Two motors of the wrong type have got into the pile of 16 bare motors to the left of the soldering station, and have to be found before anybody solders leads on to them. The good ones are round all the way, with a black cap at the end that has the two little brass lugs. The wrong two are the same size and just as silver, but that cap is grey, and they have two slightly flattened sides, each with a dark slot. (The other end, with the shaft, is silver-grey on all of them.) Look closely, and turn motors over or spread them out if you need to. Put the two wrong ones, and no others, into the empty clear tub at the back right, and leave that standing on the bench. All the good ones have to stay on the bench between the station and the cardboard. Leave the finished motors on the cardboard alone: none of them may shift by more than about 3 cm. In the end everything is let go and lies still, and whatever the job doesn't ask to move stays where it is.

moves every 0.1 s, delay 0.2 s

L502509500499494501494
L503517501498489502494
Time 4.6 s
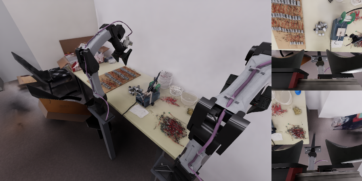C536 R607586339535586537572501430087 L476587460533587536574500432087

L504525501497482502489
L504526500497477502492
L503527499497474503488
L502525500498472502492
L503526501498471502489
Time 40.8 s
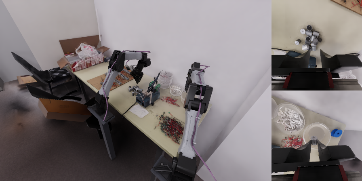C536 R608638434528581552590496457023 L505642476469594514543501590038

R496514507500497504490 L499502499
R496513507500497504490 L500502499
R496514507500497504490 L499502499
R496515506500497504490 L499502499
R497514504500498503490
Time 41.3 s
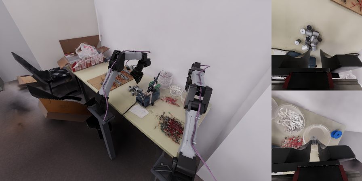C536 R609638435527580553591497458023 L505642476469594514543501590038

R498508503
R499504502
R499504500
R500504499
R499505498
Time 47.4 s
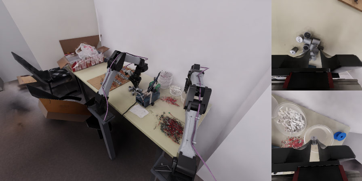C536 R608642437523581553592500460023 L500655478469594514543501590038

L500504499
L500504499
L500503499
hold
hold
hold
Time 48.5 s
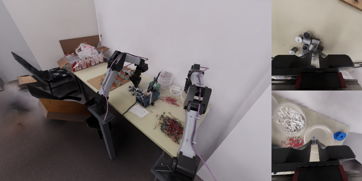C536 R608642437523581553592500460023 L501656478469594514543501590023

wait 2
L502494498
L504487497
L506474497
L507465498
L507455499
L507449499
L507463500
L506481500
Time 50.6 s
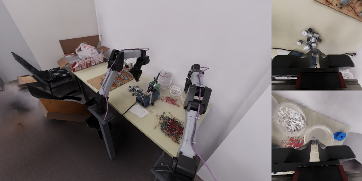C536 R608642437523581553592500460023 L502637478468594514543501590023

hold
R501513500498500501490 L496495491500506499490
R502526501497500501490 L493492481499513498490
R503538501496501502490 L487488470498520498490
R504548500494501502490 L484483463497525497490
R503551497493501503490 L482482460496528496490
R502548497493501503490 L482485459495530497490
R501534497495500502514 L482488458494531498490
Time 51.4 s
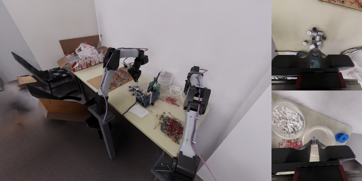C536 R609649437523582552592500460023 L499634470473595518558500582023

R501521499497500501508 L483490458494531498490
R501511500499500501506 L483491458494531498490
R501509500 L483491458494531498490
R502495501501500500500 L483491458494531498490
R504481501503500499500 L483491459493531498490
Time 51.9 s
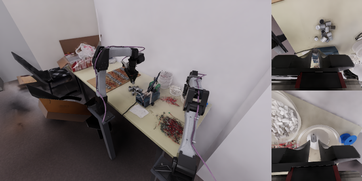C536 R609657436522585548591500460031 L492627455484596522582501557023

R505466502505500498500 L484493461493529499490
R506453503507500497500 L485495464494527499490
R506447505509500496500 L486498468494523500490
R504440502510499495500 L486498468494522501490
R503433498510499495500 L487498466494523501490
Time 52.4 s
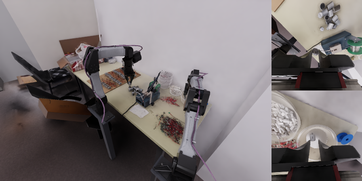C536 R611653436523584549591500459031 L487621441495598521597499526023

R502434496510499495500 L489499469495521501490
R496446482507499496525 L493499469496521501490
R490462469504499498525 L496499467496521501490
R487474466501498499514 L497501468496519501490
R492480478 L501501465498521501490
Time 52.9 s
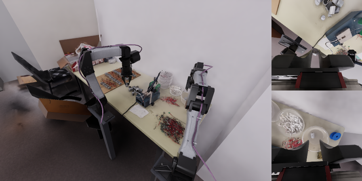C536 R611637434526578556591500458048 L485618430500598519600500500023

R496484490502498499500 L505500461499523501490
R498489496502498499500 L503502469499518502490
R497491497 L506502471500516501490
R497488498502498499500 L512501470501516500490
R497487498503498499500 L513500472502515500490
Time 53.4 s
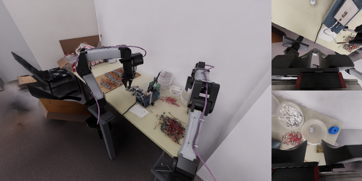C536 R609634428526579556591499458055 L488616416505598517596500472023

R498487498503498499500 L518500473503514499490
R499489499 L523500473504515499490
R500494500 L522501475504514499490
L525505476503514499490
R500504500 L528509476502514499490
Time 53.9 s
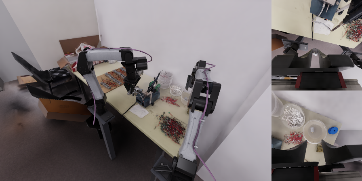C536 R609630427526577558591500459055 L493616402509598517586501449023

R500504500 L529511476502514499490
R500504500 L529517478501515501490
R500504500 L530520480500516501490
R500503500 L531523480499517502490
R500503500 L521518485499513502490
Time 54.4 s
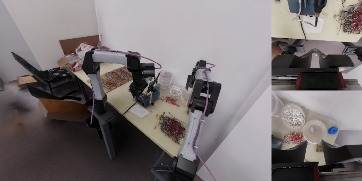C536 R609630427526577558591500460055 L504620391513598516575501434023

R500502500 L521519485498513503490
R500502500 L525522484497514503490
R500502500 L530528480496516503490
L520524484496514504490
R500502500 L519524484496514504490
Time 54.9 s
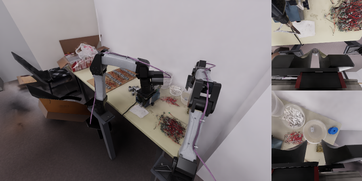C536 R609630427526577558591500460055 L515628385513598514563502423023

L524524483495514504490
L529530480495516505490
L519526485496513505490
L514530489495511506490
L513531492494509506490
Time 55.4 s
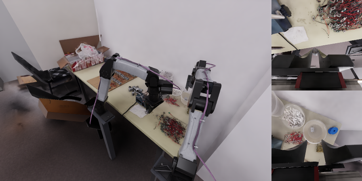C536 R609630427526577558591500460055 L524639379509599509550503414023

L514536492493509507490
L508530495494507507490
L505525498495505506490
L505520501495503504490
L505520503495501504490
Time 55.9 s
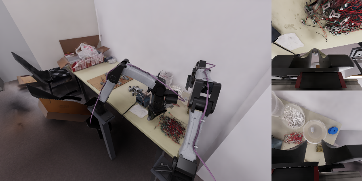C536 R609630427526577558591500460055 L527650376500600504541504409023

L503521504495501504490
L502519504495501504490
L501516503496501503490
L500516503496500504490
L500516503496500504490
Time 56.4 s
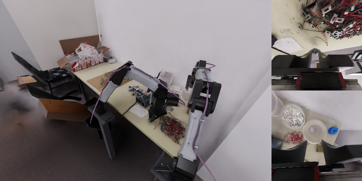C536 R609630427526577558591500460055 L528656376496600502540503408023

L500517503496500504490
L501515503496500503490
L502511503497500502490
L501509503497500502490
L501507502
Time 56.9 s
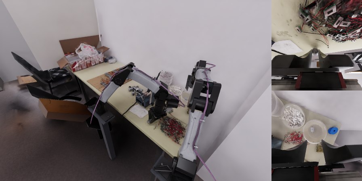C536 R609630427526577558591500460055 L528659377493600500540503408023

L502507502
L502507502
L502507502
L501506502
L501503501
hold
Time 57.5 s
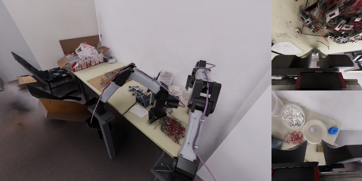C536 R609630427526577558591500460055 L528660377491600499540502408023

hold
hold
L500500500500500499516
L500500500500500499516
L499500501500500500514
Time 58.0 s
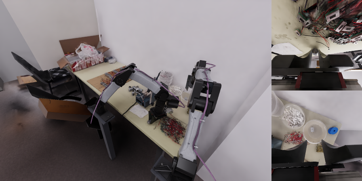C536 R609630427526577558591500460055 L528661377491600497540501408024

L497500501
L498500501
L498500500
L498500500
L498500500
L498500500
L499485500
L501470500
L507464499
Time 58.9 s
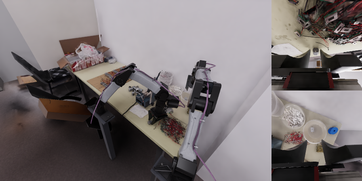C536 R609630427526577558591500460055 L528661377492600497540501408038

L511458500501500492500
L504454503502500490500
L498448506503500489500
R491500488499504500500 L489451511506499483500
R482500476498507501500 L479461515508499479500
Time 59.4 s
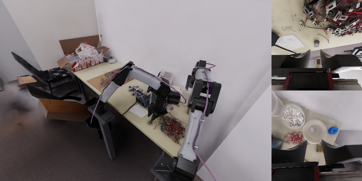C536 R609630427526577558591500460055 L527651378490599498540502408038

R478493472498508501500 L474473516509498482500
R477470474503509498496 L473481517510497485500
R472459477506509496500 L474486516510497486500
R469461473505510496500 L471487516511497486500
R477468480505509497500 L480487512509497488500
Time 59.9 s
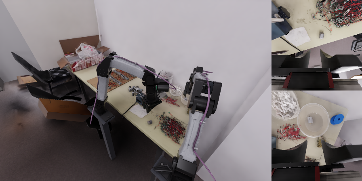C536 R603639416527583549588500452053 L519638383513599503541498409038

R478476479503510498500 L479486514509497487500
R476480475502510498500 L476488518509497487500
R470481471501511499500 L468487522510497486500
R475478478502509498500 L479487517508497488500
R475478479502510499495 L479491522507497491514
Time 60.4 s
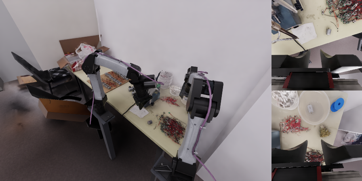C536 R592636406532584544582499443052 L508635389528595512542499409038

R473482476501511499495 L477496527506497494514
R467486471500512500500 L470497533506497494508
R475484479502509499500 L479494528506498494500
R475485480502510500500 L481496529505499497515
R473487479501511501500 L479501533503499501515
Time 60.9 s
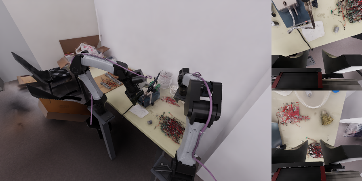C536 R580635397534587536576498434047 L497631397538591517545498411052

R465490475500512501500 L474504538502499503508
R473488483502510500500 L478502525501502502500
R473489485502510501500 L478501522500503502516
R471492485501511502500 L475500525499502503516
R464495482500511503500 L470500530499500504510
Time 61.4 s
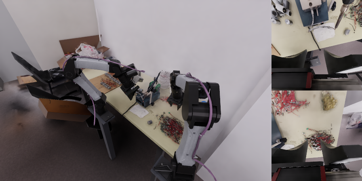C536 R568637389534590528568497427047 L490631411537590522551500414070

R471493487502509502500 L478500520499503503500
R471495489502510503500 L482491504501501500505
R468497489500510504500 L482481493502497497505
R461501488499510505500 L481471490504491494500
R469500492500508505500 L490472494504491492500
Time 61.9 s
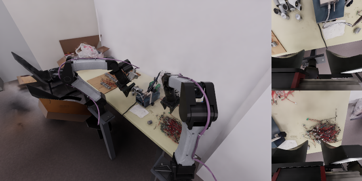C536 R555639383532593519560496420047 L480630419532592522554501416085

R468505493499509506500 L500478501504492493500
R464509491497509507500 L503487504503494496500
R458511489496509508500 L502491503503496497500
R464507491497507507500 L502491503503498498500
R469505492498507507500 L502492503503498498500
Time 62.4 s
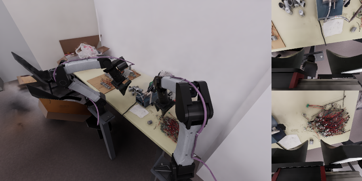C536 R542642380528595514551498414047 L475624417536590525559499420087

R473504493498506506500 L502492502503498498500
R475504492498505505500 L502493502502499498500
R477503492498504505500 L501495502
R481502492498504504500 L500497501
R484502493498503503500
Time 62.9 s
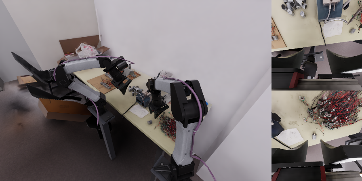C536 R531646379521597510544499410047 L476623417536589527560500420087

R486502493497502502500
R487502492497501502500
R487501493498501502500
R487499494
R489499494
